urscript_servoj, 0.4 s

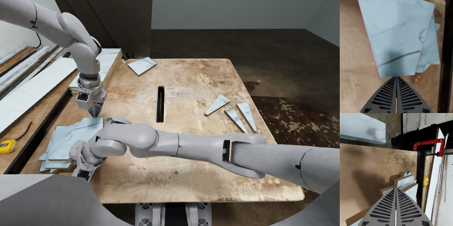R joints -37 -1 -83 -102 -61 -3 59, 101 395 104, 10 70 -71, 0 71 71, 0. L joints -49 41 154 -89 21 -45 -47, 331 397 112, -2 30 -95, -2 95 30, 0. Base. Head 0 49. Camera -107 24 635, 66 0 -75, 0 -100 0
servoj([-0.6450, -0.0134, -1.4488, -1.7835, -1.0665, -0.0542, 1.0238]) # right
rq_move(255) # right
servoj([-0.8605, 0.7090, 2.6792, -1.5493, 0.3740, -0.7816, -0.8127]) # left
rq_move(255) # left
set_base([0.000, 0.000, 0.0000])
set_head([0.0000, 0.8468])

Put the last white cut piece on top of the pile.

servoj([-0.6127, 0.1558, -1.4574, -1.5614, -1.0598, -0.0398, 0.9759]) # right
servoj([-0.8304, 0.7833, 2.6470, -1.4267, 0.5042, -0.9087, -0.7322]) # left
set_head([0.0000, 0.8445])
